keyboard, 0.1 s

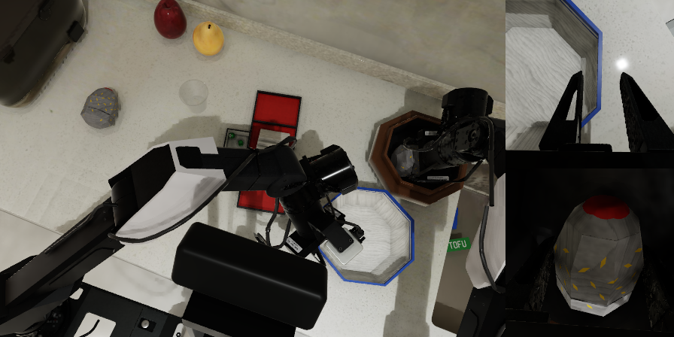R 358 737 233, 1 98 17, 0 17 -98, 67. L 143 670 31, 44 70 -56, -78 0 -63, 29. Camera 781, 1 96 28, 100 -1 0

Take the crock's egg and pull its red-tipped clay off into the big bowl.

R> r5 x15
